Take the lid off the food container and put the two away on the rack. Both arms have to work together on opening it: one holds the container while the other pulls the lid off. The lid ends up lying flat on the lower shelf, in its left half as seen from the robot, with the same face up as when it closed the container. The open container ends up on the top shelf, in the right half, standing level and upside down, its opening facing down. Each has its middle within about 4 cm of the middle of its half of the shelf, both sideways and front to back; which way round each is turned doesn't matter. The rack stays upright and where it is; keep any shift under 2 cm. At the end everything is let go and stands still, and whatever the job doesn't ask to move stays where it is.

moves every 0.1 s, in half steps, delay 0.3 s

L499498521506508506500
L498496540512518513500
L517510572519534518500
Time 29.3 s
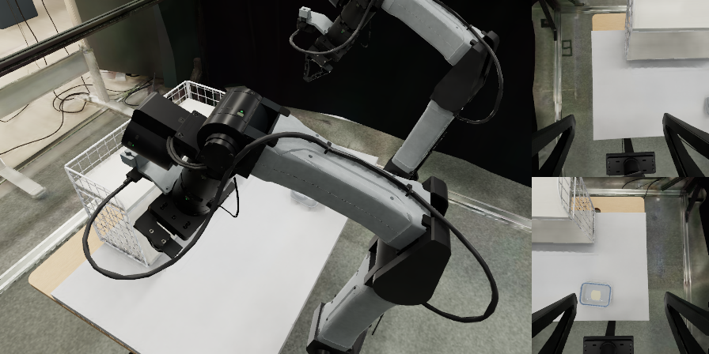C544 R530615465457587524547499588098 L466616345460588525551499586098

L540512601528548523500
L567518626534562525500
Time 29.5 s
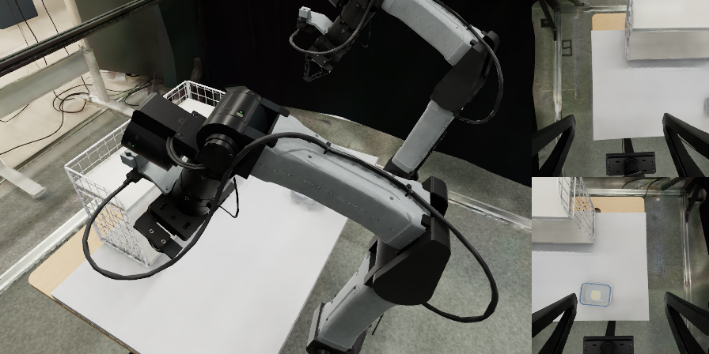C544 R530615465457587524547499588098 L466618345461588525551498586098

L578518638539570527500
L581522648541576527500
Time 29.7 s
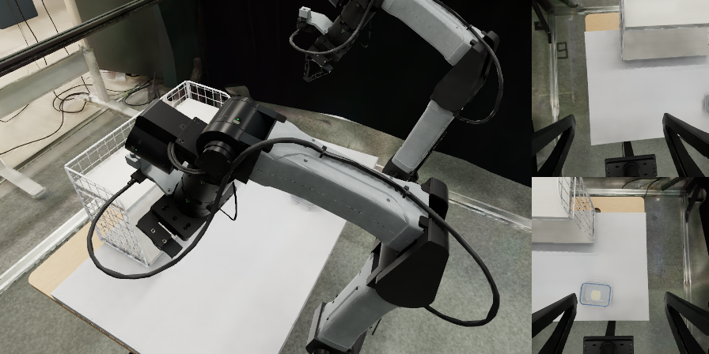C544 R530615465457587524547499588098 L469622351462587532560496580098

L581522652543576528500
L583520655545578529500
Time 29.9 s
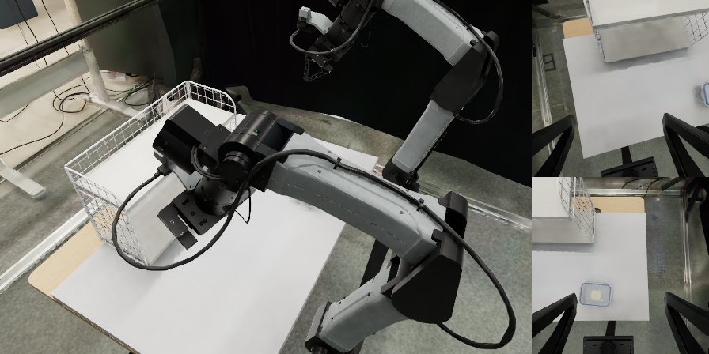C544 R530615465457587524547499588098 L476626361466583543572494569098

L585514656547578528500
L590512653549580528500
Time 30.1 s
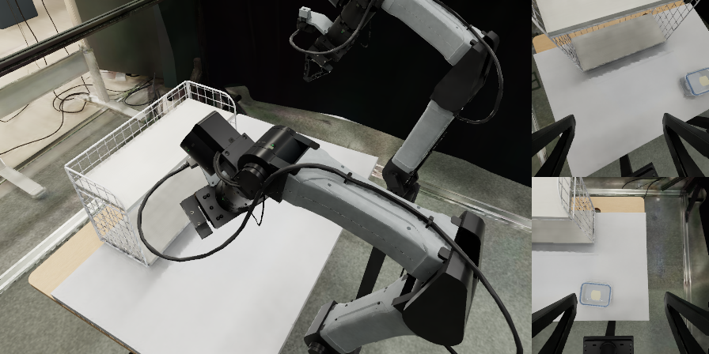C544 R530615465457587524547499588098 L484632371474579555585492553098

L594508653552580527500
L597514651551580525500
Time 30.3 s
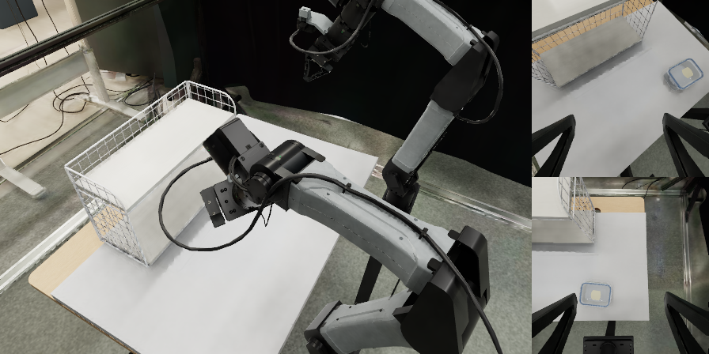C544 R530615465457587524547499588098 L491638382483575564594491534098

L597522650549582522500
L599530644546580519500
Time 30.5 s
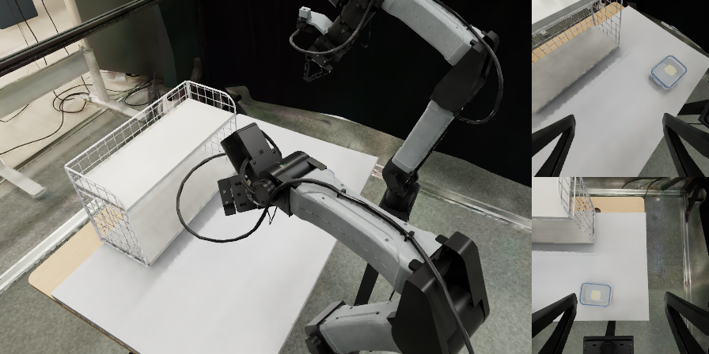C544 R530615465457587524547499588098 L499643392494569573599493514098

L604532637545582518500
L598532629543576516500
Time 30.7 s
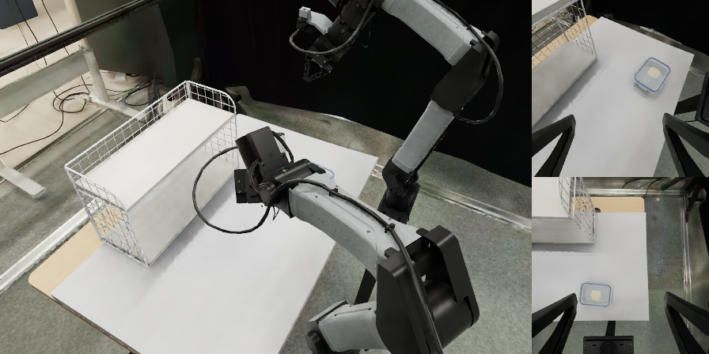C544 R530615465457587524547499588098 L507649402507564577600495494098

L592536622540570512500
L572532602537556509500
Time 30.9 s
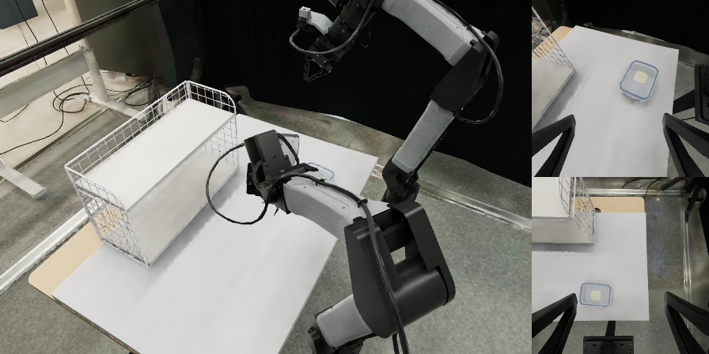C544 R530615465457587524547499588098 L517657414525559577596498471098

L555522590536544506500
L535510562532530505500
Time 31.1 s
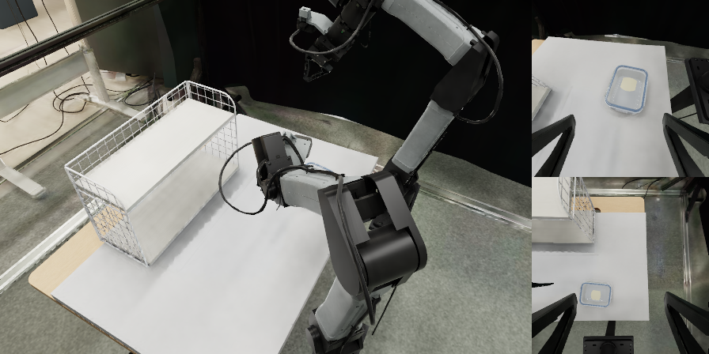C544 R530615465457587524547499588098 L522664420534558574591499459098

L523510542525520502500
L517502525519514500500
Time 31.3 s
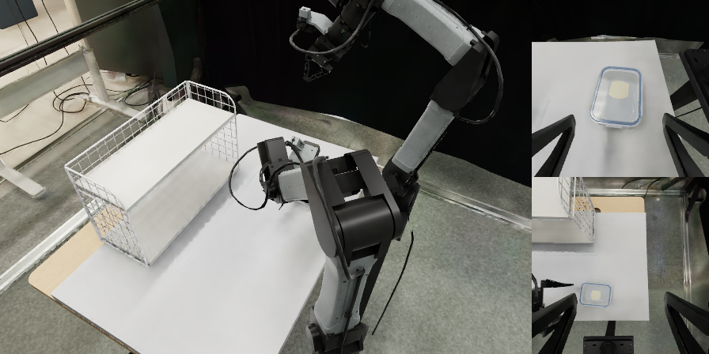C544 R530615465457587524547499588098 L526671425541557571586501450098

L515502516513512498500
L516496510511512498500
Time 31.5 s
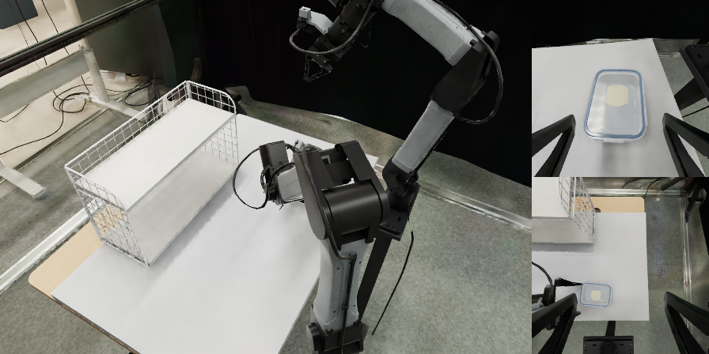C544 R530615465457587524547499588098 L527674428543555572584504447098

L517496506509510499500
L516494504509510499500
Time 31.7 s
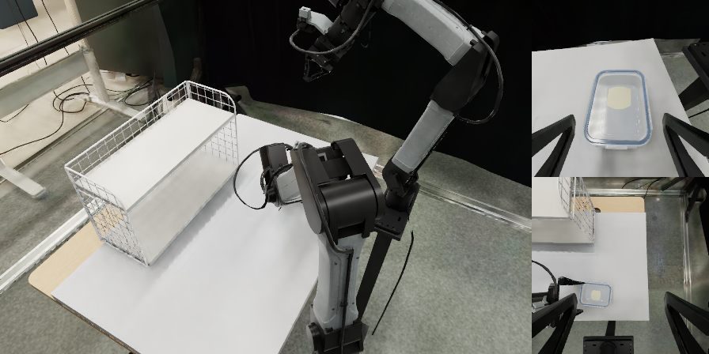C544 R530615465457587524547499588098 L527675429543553573584505446098

L516494504507510498500
L516494502507510498500
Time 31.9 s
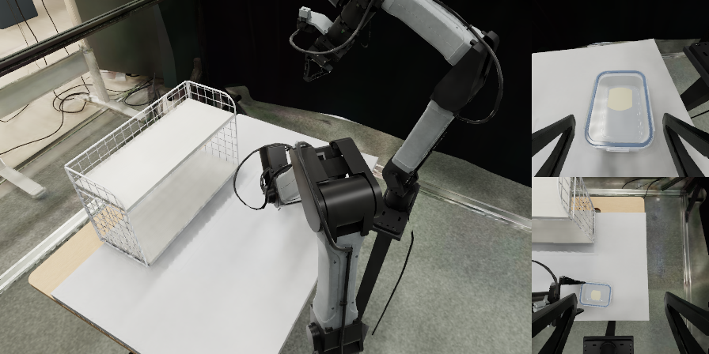C544 R530615465457587524547499588098 L527675429543553573584506446098

L516496502505510498500
L515496501505508498500
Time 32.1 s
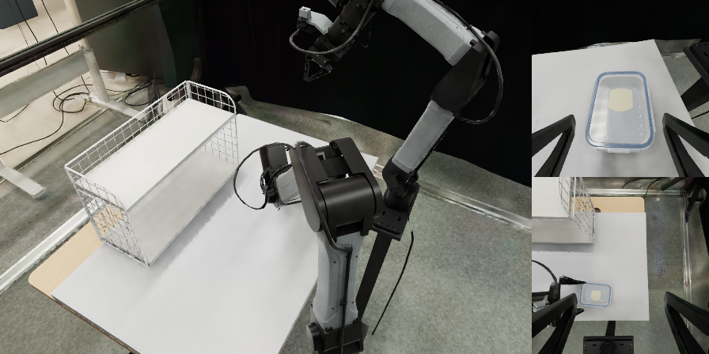C544 R530615465457587524547499588098 L527675430543553573584506446098

L511498500503506497500
L506498500
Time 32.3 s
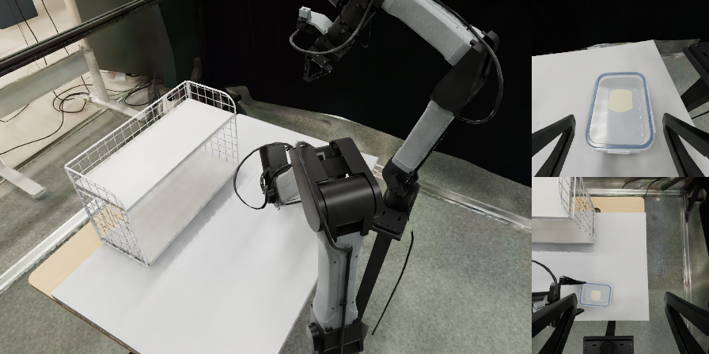C544 R530615465457587524547499588098 L528675430545552573583507445098

hold
hold
